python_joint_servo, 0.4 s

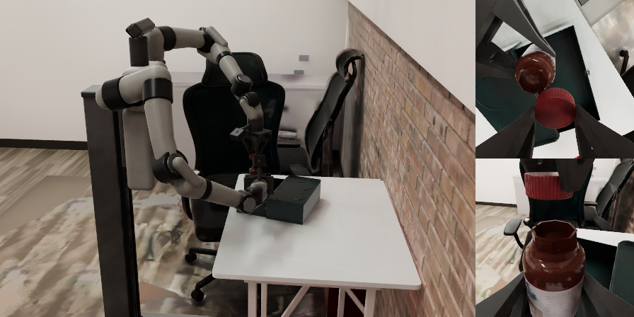R joints -18 31 -50 -81 28 -26 -63, 363 75 142, -21 97 -7, 98 21 1, 43. L joints -78 52 -89 -118 -7 19 -63, 356 105 222, -1 -2 -100, -80 60 -1, 33. Camera 515 -1744 881, -11 93 -34, 99 12 0
right.servo_j([-0.308, 0.540, -0.867, -1.407, 0.488, -0.454, -1.098])
right.gripper.move(0.043)
left.servo_j([-1.367, 0.911, -1.551, -2.056, -0.115, 0.340, -1.095])
left.gripper.move(0.033)

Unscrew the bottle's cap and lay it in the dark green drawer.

right.servo_j([-0.283, 0.610, -0.871, -1.470, 0.504, -0.462, -0.983])
right.gripper.move(0.000)
left.servo_j([-1.366, 0.957, -1.552, -1.990, -0.189, 0.140, -1.101])
left.gripper.move(0.000)
